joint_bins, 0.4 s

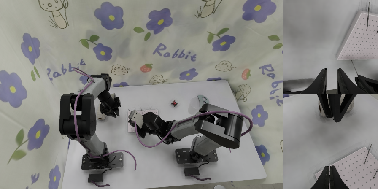R joints 62 86 18 35 0 0, 167 80 81, 40 74 -54, 88 -48 0, 1. L joints -6 95 59 -68 17 -17, 218 160 93, -25 -27 -93, 26 -94 21, 13. Camera -149 37 898, 52 -2 -86, -6 -100 -1

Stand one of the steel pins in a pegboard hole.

127 131 127 131 127 126 0 128 128 128 128 128 128 35
